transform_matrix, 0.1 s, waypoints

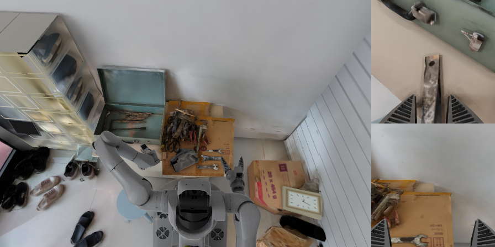R 346 -259 175, 94 0 -34, 0 -100 -1, 119. L 416 336 13, 41 29 -87, 58 -82 -1, 44. Camera -188 28 1411, 54 1 -84, 3 -100 0
right matrix: 0.337 -0.004 0.941 0.346 -0.015 -1.000 0.001 -0.259 0.941 -0.014 -0.337 0.175; gripper: 0.119
left matrix: 0.708 0.578 0.405 0.416 0.498 -0.816 0.294 0.336 0.501 -0.006 -0.866 0.013; gripper: 0.044

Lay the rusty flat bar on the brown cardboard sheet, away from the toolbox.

left matrix: 0.708 0.574 0.411 0.416 0.495 -0.819 0.291 0.335 0.504 -0.003 -0.864 0.013; gripper: 0.045
